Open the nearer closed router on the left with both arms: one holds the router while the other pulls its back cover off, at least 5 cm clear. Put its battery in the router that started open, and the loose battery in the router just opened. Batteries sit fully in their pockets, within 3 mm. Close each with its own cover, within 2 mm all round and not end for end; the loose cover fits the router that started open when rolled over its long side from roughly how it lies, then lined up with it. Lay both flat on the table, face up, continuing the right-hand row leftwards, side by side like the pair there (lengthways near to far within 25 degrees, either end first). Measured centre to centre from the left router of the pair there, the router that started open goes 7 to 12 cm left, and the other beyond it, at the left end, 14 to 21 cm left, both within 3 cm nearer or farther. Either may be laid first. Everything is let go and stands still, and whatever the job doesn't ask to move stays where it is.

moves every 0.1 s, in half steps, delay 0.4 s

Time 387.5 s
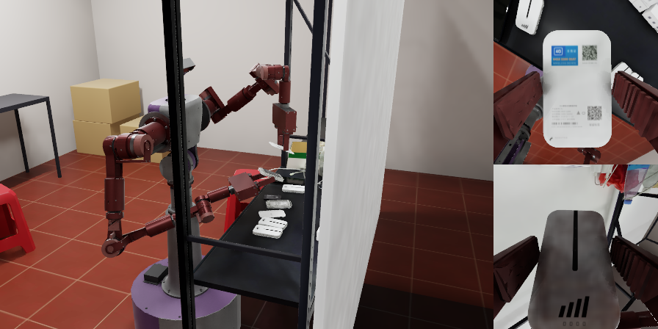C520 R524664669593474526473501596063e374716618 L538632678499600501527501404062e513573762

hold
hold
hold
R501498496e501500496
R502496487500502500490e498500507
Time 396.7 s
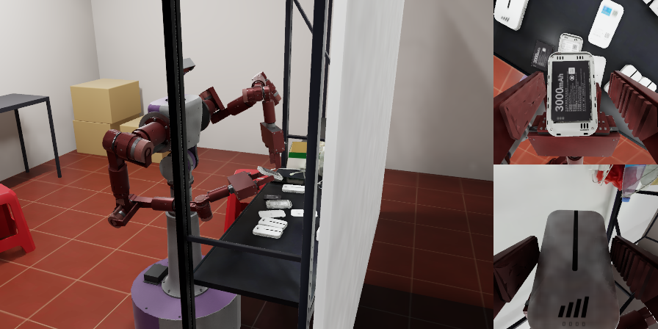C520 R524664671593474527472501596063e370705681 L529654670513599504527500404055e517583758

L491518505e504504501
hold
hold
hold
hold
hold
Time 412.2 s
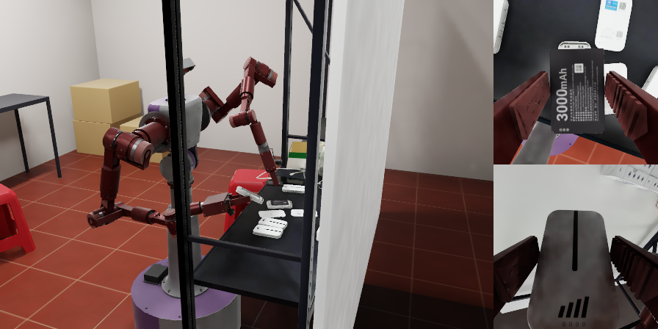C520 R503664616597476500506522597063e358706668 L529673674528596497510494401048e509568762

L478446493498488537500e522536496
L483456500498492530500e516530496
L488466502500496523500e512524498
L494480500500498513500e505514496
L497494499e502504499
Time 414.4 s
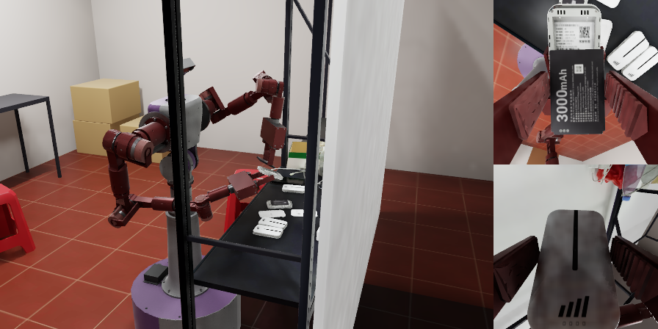C520 R524663671592473527472500596063e370705681 L521650669485599497529502404048e519583760

L519552512e522522513
L509526507e511512507
L501506502
hold
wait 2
L510506503e504506501
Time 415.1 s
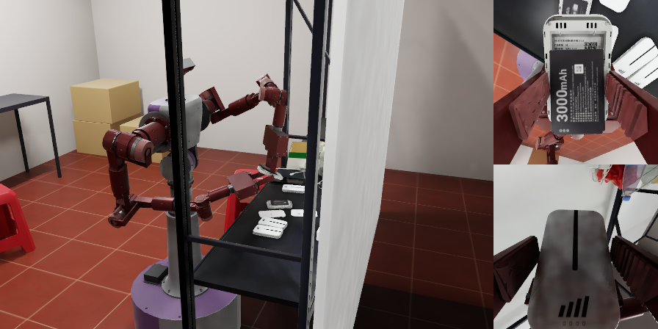C520 R524663671592473527472500596063e370705681 L523659670485599498528502404048e522586762

L524516506498502501500e510514505
L526518508e511512507
L514510503e504506501
hold
hold
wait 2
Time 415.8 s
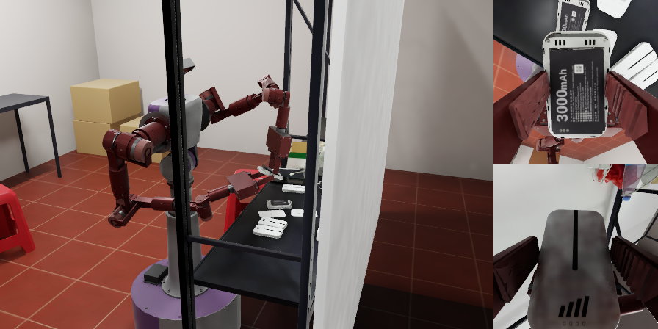C520 R524663671592473527472500596063e370705681 L527661671484599497528501404048e523587763

L500500500500500500514
L500500500500500500508
hold
hold
hold
hold
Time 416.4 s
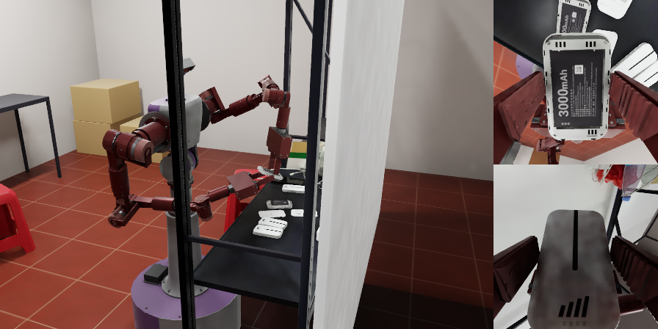C520 R524663671592473527472500596063e370705681 L527661671484599497528501404057e523587763

hold
L507484502
L514468503
L517458505500500500517
L518454504500500500517
L511474500
L502494499
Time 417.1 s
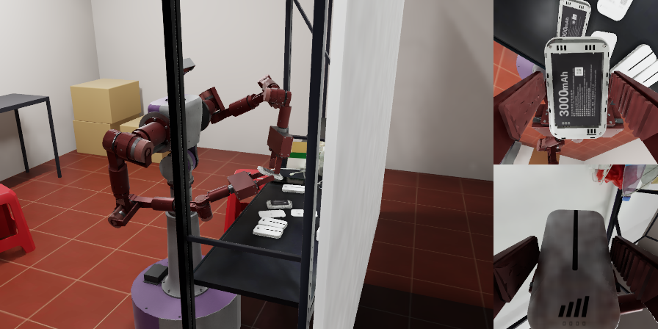C520 R524663671592473527472500596063e370705681 L529659672484599497528501404056e523587763

hold
hold
hold
R491506463496506501490e492502490
R466520376490522501490e473506471
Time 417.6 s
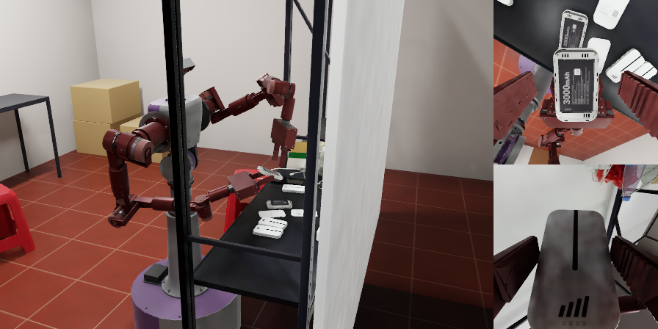C520 R524663671592473527472500596063e368705679 L532652672485599497528501404073e522585762

R433524295482536502490e452508454
R408510265473540503490e443506442
R403490301471536502490e446504445
R431486374479524501490e461500463
R473494454493508498490e484500485
R495500491
hold
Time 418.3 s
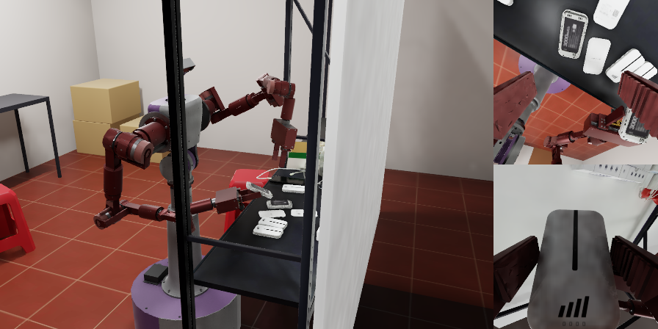C520 R506665621597477502502519598063e361706671 L532652672484599497528501404073e522585762

hold
hold
hold
L512514498501502496500e500506494
L543556489502504482500e499520485
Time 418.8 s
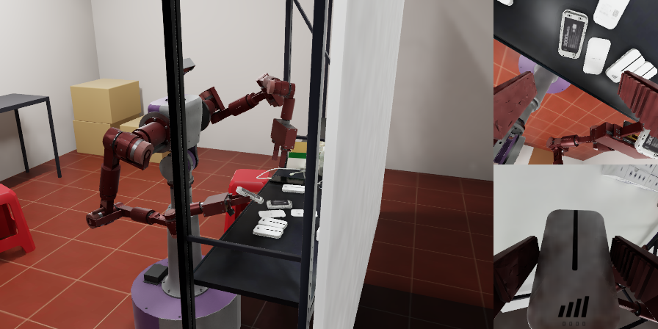C520 R503664616597476499506522597063e357706667 L531652672484599497528501404073e522587761

L575598479505508466500e499538473
L594626473505516456500e497552463
L597636468506526451500e495558462
L587626465507534453500e493560462
L565606462506536457500e490556467
L540580464506530468500e491546474
L519548476504520482500e494530483
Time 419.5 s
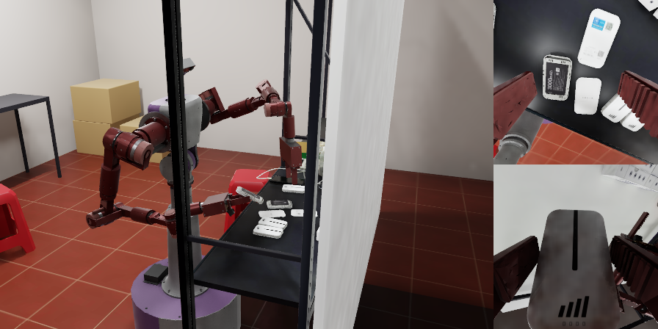C520 R503664616597476499506522597063e357706667 L551677666517599500515497401073e521595756

L507518491502508493500e498510494
hold
hold
hold
hold
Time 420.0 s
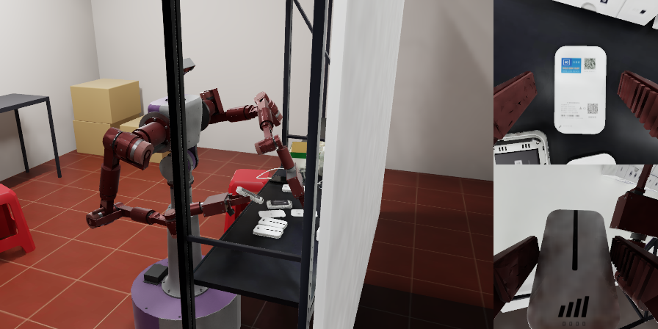C520 R503664616597476499506522597063e357706667 L562696660540592497492501400073e519606749

L499512498e500506500
L501536496e500522494
L500542494e499524492
L499524498e499512498
L500504500
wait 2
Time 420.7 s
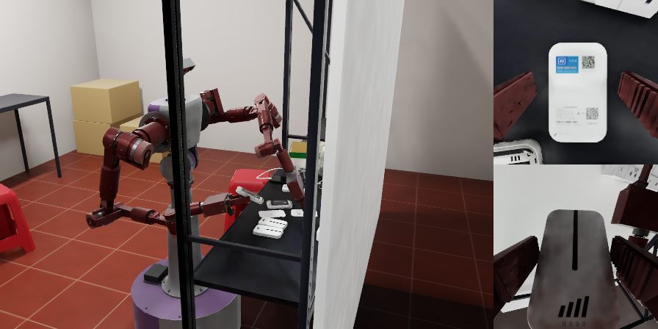C520 R503664616597476499506522597063e357706667 L562701658540592497491500400073e519608748

hold
L500500500500500500494
L500500500500500500494
L500500500500500500489
L500500500500500500489
L500500500500500500489
L500500500500500500494
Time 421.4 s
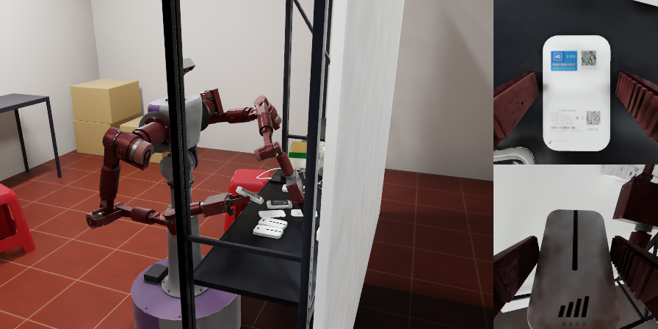C520 R503664616597476499506522597063e357706667 L561702658540592497491501400068e519609748

L500500500500500500494
L500494500500500500494
L500488500500500500504
L500476500
L500466500
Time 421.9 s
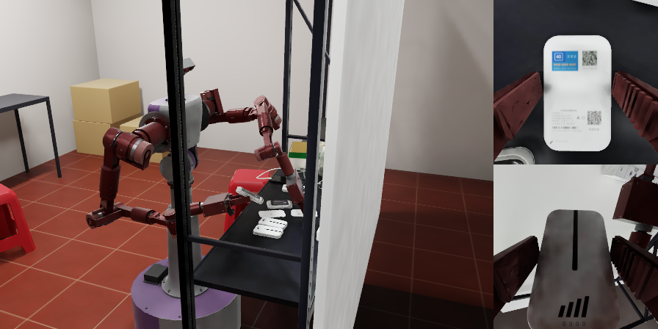C520 R503664616597476499506522597063e357706667 L561702658540592497491501400062e519609748

L500466500
L500468500e508498510
L502482499e509504507
L501496497
hold
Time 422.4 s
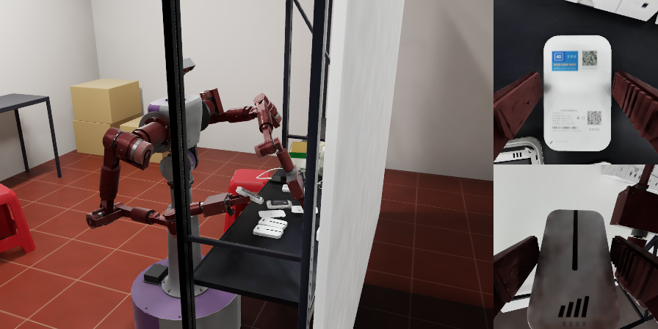C520 R503664616597476499506522597063e357706667 L562695658541591497492501400062e519607748

hold
hold
L500500500500500500506
hold
hold
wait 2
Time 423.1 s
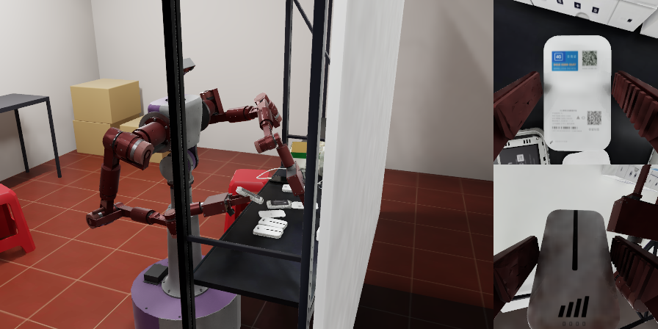C520 R503664616597476499506522597063e357706667 L562693658541591497492500400062e519606749

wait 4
L487482505498494505500e502488506
L447436513494478519500e502464512
L400382523493462534500e496438518
L358344532495458544500e492422524
L341332538497466546500e489420527
L357350540501478540500e487432524
L408400529502490525500e488456515
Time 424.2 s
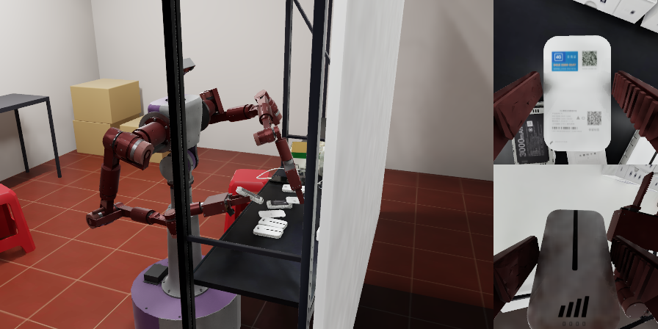C520 R503664616597476499506522597063e357706667 L550681661527596500508498400062e519600751

L465460510501498508500e493482505
L496492501
hold
hold
hold
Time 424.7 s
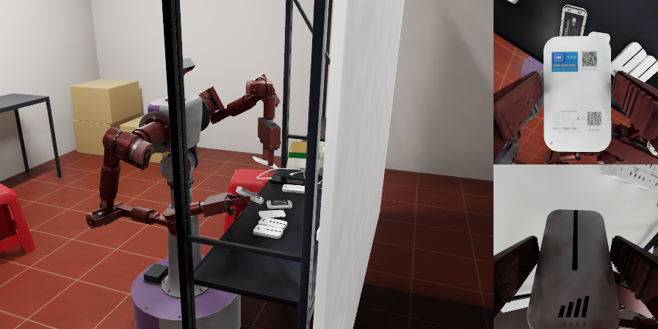C520 R503664616597476499506522597063e357706667 L520649669498600502527503404062e517585756

R516504526504494501490e506500506
R553516596515482501490e527500527
R589516678523468500490e547498549
R598498733527460499490e557494558
R577476727523462498490e553492553
R543472657512472498490e536494534
R516486562504488499490e515498514
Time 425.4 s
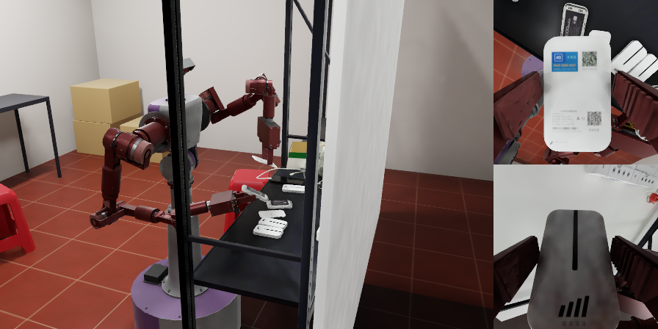C520 R513667636597476510493511599063e361706671 L520649669498600502527503404062e517585756

R503498509
hold
hold
hold
L508514504e505508502
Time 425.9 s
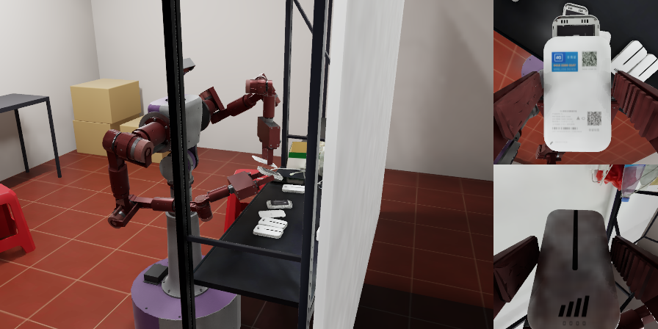C520 R524663671592473527472501596063e370705680 L520649669498600502527503404062e518586757

L522542509e519520510
L523548511500498500500e521522512
L511524507e511512507
L503506501
hold
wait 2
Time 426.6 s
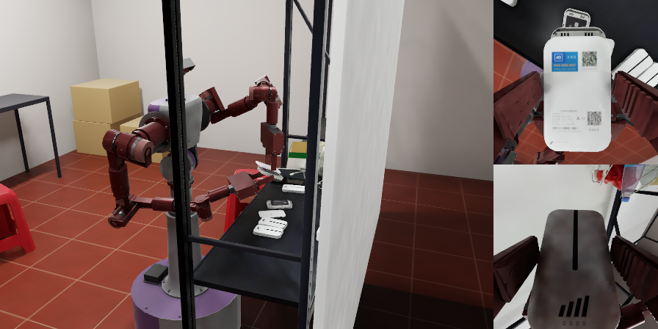C520 R524663671592473527472501596063e370705680 L524657671498600503528503404062e520588758

L504506501
L508512499
L509512501
L506508500
L503508501
L500510500
L502512499
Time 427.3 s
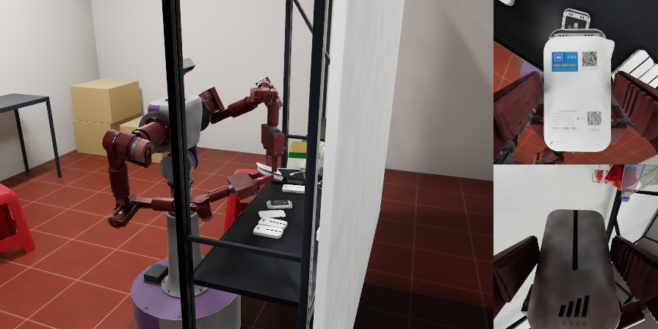C520 R524663671592473527472501596063e370705680 L525658671498600502528503404062e521589759

L500506500
L503504501
L505504502
L506504504
L505504502
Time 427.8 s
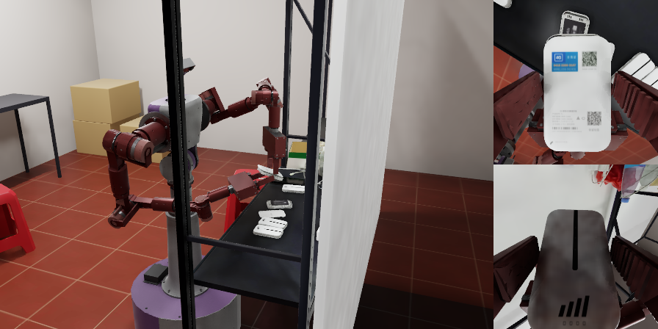C520 R524664671593474527472501596063e370705680 L526660671499600502528503404062e522590759

L502506499
L497506499
L497504499
L498504501
L498504501
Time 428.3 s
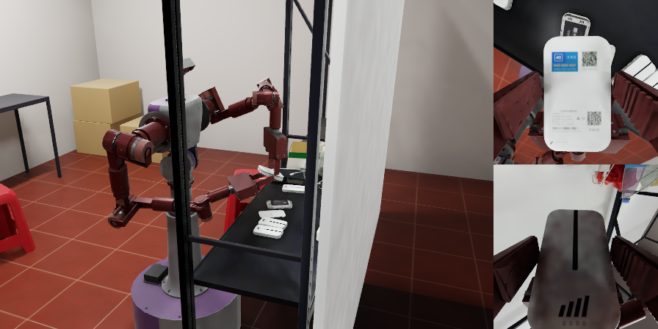C520 R524664670593474527472501596063e370705680 L527661671499600502528503404062e522591759

L497504499
L497506499
L498506501
L496504501
L497504499
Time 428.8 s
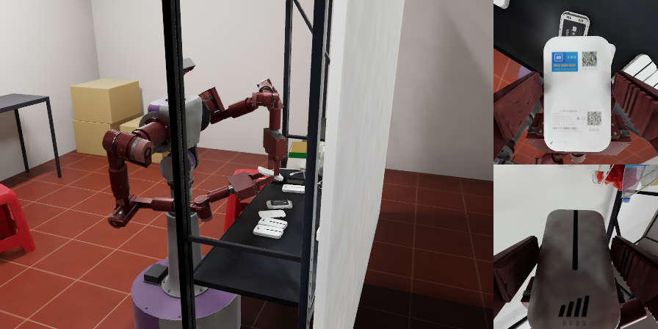C520 R524664670593474527472501596063e370705680 L527662671499600502528502404062e522591759

L497506499
L496506499
L496504501
L496504501
L496504499
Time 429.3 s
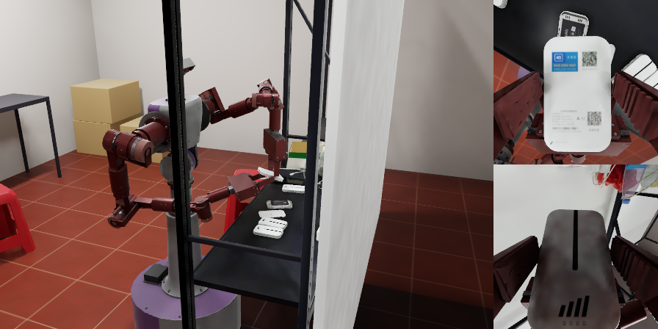C520 R524665670593474527472501596063e370705680 L527663671499600502527502404062e523591759

hold
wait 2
L498502501501498502514
L498502501501498502511
hold
hold
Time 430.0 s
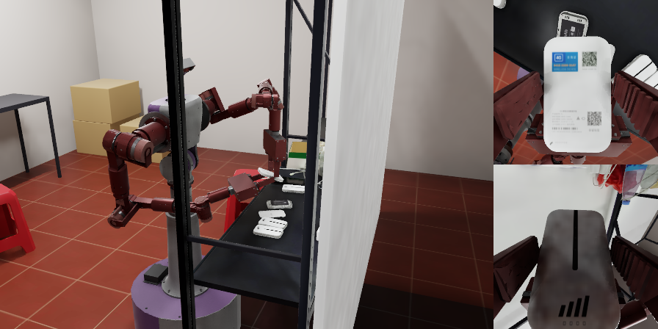C520 R524665670593475527473501596063e370705680 L527663671499600502527502404062e523591759

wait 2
L510476503
L519454506
L531430510
L542410510
L525446504
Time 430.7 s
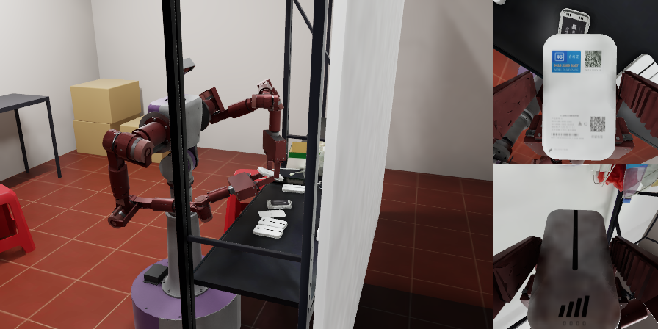C520 R524664670593474527472501596063e370705680 L527663671498600503528504404073e522591759

L506488500
hold
hold
hold
R491506463498506501490e492500494
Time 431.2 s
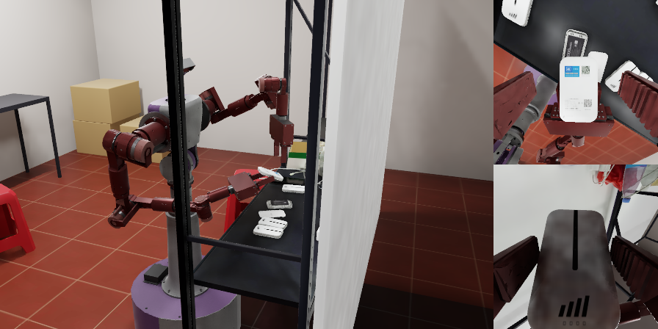C520 R524664670593474527472501596063e369705679 L533648673498600502528503404073e520587759

R466518376490522501490e476504479
R434522292481536500490e455506459
R406510266475542501490e445506447
R403492299473536501490e446502451
R432486376480522503490e466500465
R472494453492510501490e485500486
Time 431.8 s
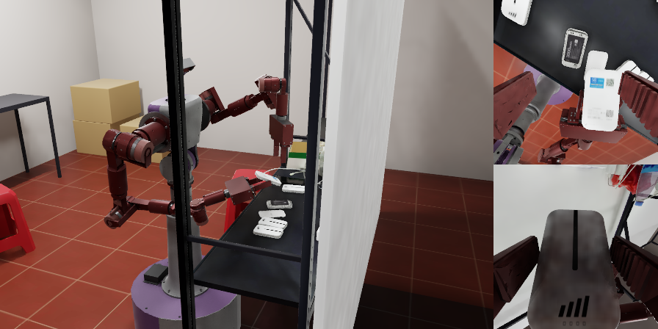C520 R517666646596475515487508599063e366706676 L533648673498600502528503404073e520587759

R494500494
hold
hold
hold
L510562480502502493500e500530483
